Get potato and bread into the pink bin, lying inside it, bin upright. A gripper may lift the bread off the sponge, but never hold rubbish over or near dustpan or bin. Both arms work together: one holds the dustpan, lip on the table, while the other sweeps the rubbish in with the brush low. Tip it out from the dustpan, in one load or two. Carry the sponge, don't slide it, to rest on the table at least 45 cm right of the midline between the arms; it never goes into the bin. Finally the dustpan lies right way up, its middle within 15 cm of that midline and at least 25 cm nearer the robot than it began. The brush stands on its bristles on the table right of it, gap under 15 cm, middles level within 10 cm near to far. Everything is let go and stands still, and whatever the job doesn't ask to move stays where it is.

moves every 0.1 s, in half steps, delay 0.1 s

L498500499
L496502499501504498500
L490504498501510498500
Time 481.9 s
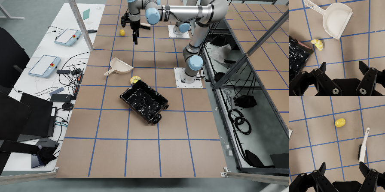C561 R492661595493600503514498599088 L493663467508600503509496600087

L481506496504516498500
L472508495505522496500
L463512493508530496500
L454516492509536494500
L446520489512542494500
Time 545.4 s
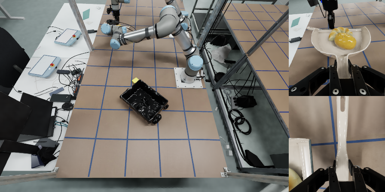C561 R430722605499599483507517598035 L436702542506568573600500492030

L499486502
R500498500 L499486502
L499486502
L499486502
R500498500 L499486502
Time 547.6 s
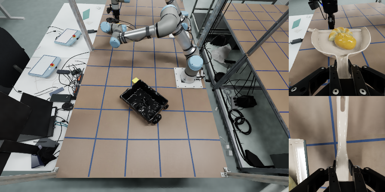C561 R430721605499599483507517598035 L436699542505568573600500492030

L435516353490502503490
L418522293486504502490
L413524238484506501490
L434520282487506501490
L444518250488508499490
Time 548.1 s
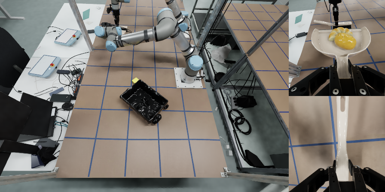C561 R430721605499599483507517598035 L427700519505572569600502491030

L460514220490510500490
L472510272493510500490
L486506238494512498490
L506502218497514498490
L511500273498512496490
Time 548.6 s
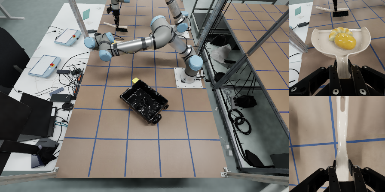C561 R430721605499599483507517598035 L420701482508575565599502486030

L528496255500514497490
L545490253502514497490
L560486249505514496490
L552488304505512496490
L557488322507510497490
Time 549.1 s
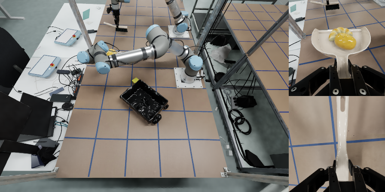C561 R430721605499599483507517598035 L424700445514575565598500479030

L554488354507510497490
L545490385506508499490
L533494418504506498490
L521498449
L512502472
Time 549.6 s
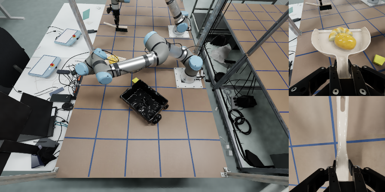C561 R430721605499599483507517598035 L431698425517573566597501474030

L506502485
L503504492
L501504496
hold
hold
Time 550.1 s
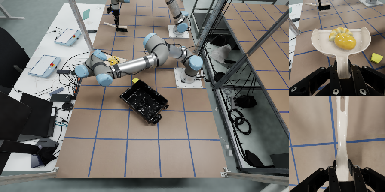C561 R430721605499599483507517598035 L433698422518573566596500474030

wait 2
L512502472
L547504396495504504490
L607508289491510506490
L601506302492508504490
L664502222489514505490
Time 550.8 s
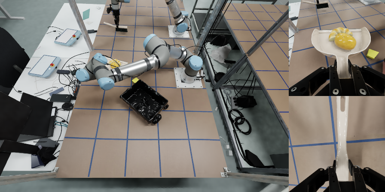C561 R430721605499599483507517598035 L437699411519574565596500472030

L633500283492512504490
L700496223493516503490
L662494288494512501490
L724490242494518501490
L678490307497514500490
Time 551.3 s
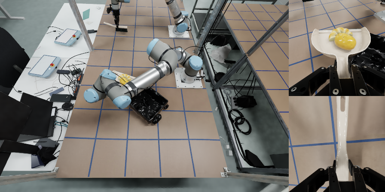C561 R430721605499599483507517598035 L461700374522577560594500466030

L724486283498516499490
L673486341500512500490
L693482340501514498490
L667482371503512500490
L626486408503510500490
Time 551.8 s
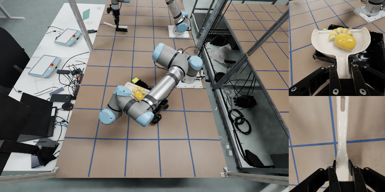C561 R430721605499599483507517598035 L489699345526577558591500459030

L583488441
L546492469
L525494486
L512494494
L507494497
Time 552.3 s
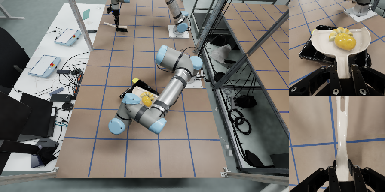C561 R430721605499599483507517598035 L502698335528576558590500456030

L503494500
L502496501
hold
hold
hold
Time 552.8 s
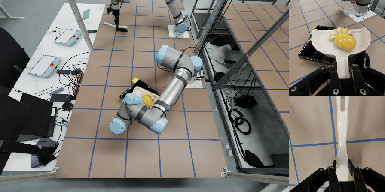C561 R430721605499599483507517598035 L503697335528576558590500456030

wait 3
R507498493
R527498475
R562496446503498500490
R604494415506498499490
R650494388510496497490
R694498368512494496490
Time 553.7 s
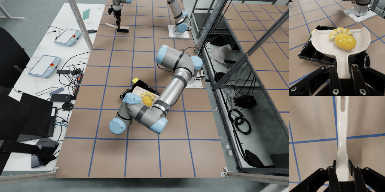C561 R436721600499599484507516598035 L503697335528576558590500456030

R735502358514492498490
R693504389511494498490
R716510395513494499490
R736518405513494499490
R691516427510496500490
